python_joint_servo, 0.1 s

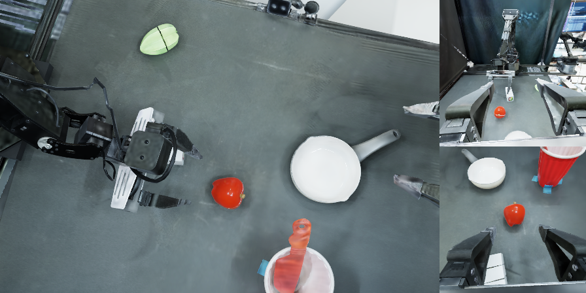R joints -17 -4 55 -41 -21 31, 63 -74 94, 0 82 -57, 100 -1 -1, 66. L joints 1 -55 67 1 -13 -4, 7 167 311, 1 -100 2, -100 -1 7, 67. Camera 163 -3 757, -24 -5 -97, -23 97 0
right.servo_j([-0.304, -0.066, 0.964, -0.718, -0.367, 0.542])
right.gripper.move(0.066)
left.servo_j([0.021, -0.959, 1.166, 0.010, -0.234, -0.070])
left.gripper.move(0.067)

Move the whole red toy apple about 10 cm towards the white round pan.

right.servo_j([-0.301, -0.041, 0.947, -0.682, -0.386, 0.495])
